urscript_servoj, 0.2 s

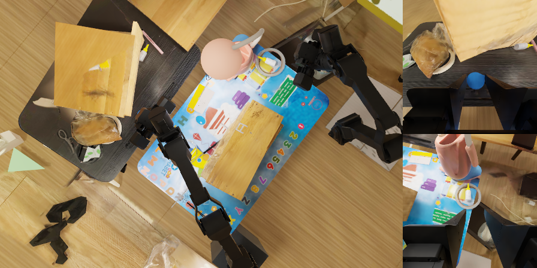R joints -26 72 49 -42 -20 -38, 282 -355 118, 51 13 -85, 28 -96 2, 34. L joints -23 134 97 -9 -19 -17, 573 100 42, 74 5 -67, 5 -100 -2, 33. Camera 338 64 1485, 3 -3 -100, -78 -62 0
servoj([-0.4615, 1.2533, 0.8599, -0.7315, -0.3512, -0.6705]) # right
rq_move(153) # right
servoj([-0.3930, 2.3371, 1.6964, -0.1498, -0.3386, -0.2948]) # left
rq_move(158) # left

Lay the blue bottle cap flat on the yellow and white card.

rq_move(154) # right
servoj([-0.5236, 2.2968, 1.6940, -0.2832, -0.2679, -0.2627]) # left
rq_move(173) # left
